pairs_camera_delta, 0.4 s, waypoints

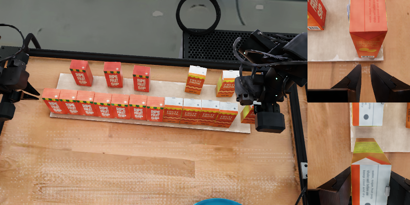R 272 11 789, -1 43 90, 8 -90 43, 29. L -335 -18 855, 58 34 74, -8 93 -36, 9. Camera 848, 1 -42 -91

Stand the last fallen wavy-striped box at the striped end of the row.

R: grip=-15 | L: position x=-3 y=+9 z=+11 rotation rx=-4.5 ry=-0.7 rz=+0.3 grip=-1
